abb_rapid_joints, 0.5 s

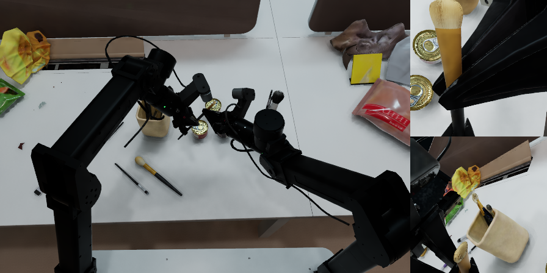R joints 30 97 50 39 -22 44, 394 -1 192, 60 79 -13, 45 -46 -76, 6. L joints -24 121 115 -70 33 41, 381 31 163, -6 -59 -81, -93 -26 26, 6. Camera -10 7 849, 45 0 -89, -1 -100 0
T_ROB_R: MoveAbsJ [29.6,97.4,50.5,39.4,-22.0,44.5], vmax, fine, tool0;
T_ROB_R: g_MoveTo 6.1;
T_ROB_L: MoveAbsJ [-24.2,121.0,115.2,-69.9,32.5,41.5], vmax, fine, tool0;
T_ROB_L: g_MoveTo 5.9;

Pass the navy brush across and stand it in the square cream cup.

T_ROB_R: MoveAbsJ [29.7,97.5,50.4,39.9,-21.2,44.5], vmax, fine, tool0;
T_ROB_R: g_MoveTo 0.0;
T_ROB_L: MoveAbsJ [-23.4,120.8,116.8,-72.6,32.4,42.4], vmax, fine, tool0;
T_ROB_L: g_MoveTo 24.2;
